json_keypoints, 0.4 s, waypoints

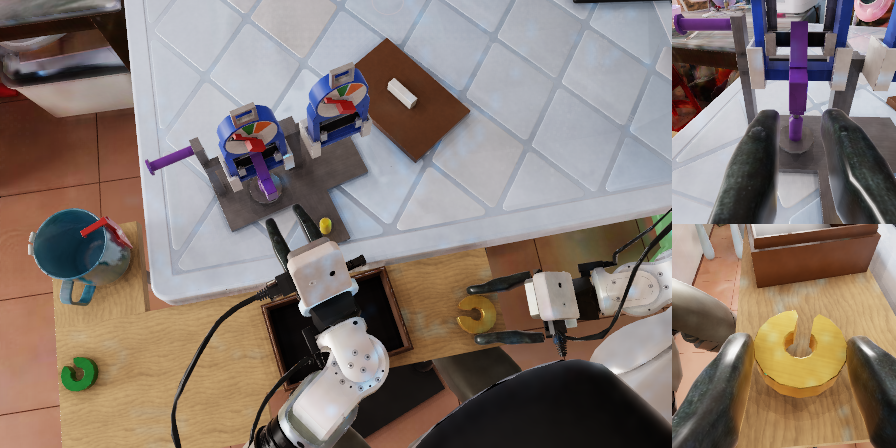R 90 -133 36, 41 82 -41, 89 -45 -1, 47. L 292 10 135, 98 -12 -12, -13 -99 -3, 21. Camera 141 43 680, 21 -13 -97, -54 -84 0
{"right": {"points": [40.3, -230.6, 84.6, 59.9, -117.7, 35.9, 119.4, -147.9, 35.5]}, "left": {"points": [173.6, 25.2, 149.4, 289.1, -10.1, 134.0, 294.4, 31.0, 135.2]}}

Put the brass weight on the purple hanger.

{"right": {"points": [40.7, -229.9, 86.6, 80.4, -125.7, 40.8, 100.9, -136.1, 40.6]}, "left": {"points": [173.4, 24.2, 149.3, 289.1, -11.0, 134.2, 294.3, 31.1, 135.2]}}
